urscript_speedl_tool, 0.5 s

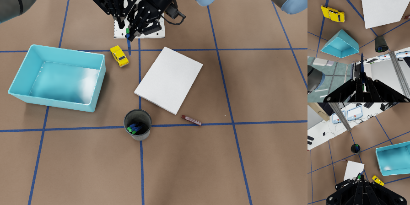R -73 434 443, 16 96 -24, -93 22 29, 0. L -51 487 447, -61 51 -61, 71 0 -70, 11. Camera 802, 4 91 41, 100 -5 0

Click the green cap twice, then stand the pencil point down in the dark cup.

speedl(in_tool([-0.002, -0.012, 0.001, -0.16, -0.10, 0.15]), a=5) # right
rq_move(255) # right
speedl(in_tool([0.000, 0.000, 0.000, 0.00, -0.01, 0.00]), a=5) # left
rq_move(254) # left
